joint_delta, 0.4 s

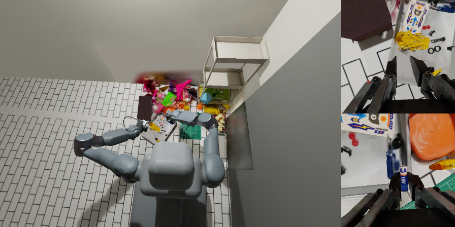R joints 6 85 -96 57 90 -35 4, 505 15 58, 17 11 -98, 85 -52 9, 13. L joints 3 -22 80 -108 -89 18 -27, 389 266 157, 40 -14 -91, -35 -94 0, 24. Camera 10 2 1552, 36 2 -93, 6 -100 0

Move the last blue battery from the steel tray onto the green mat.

R530407459518448551378487 L500500500500500500500501
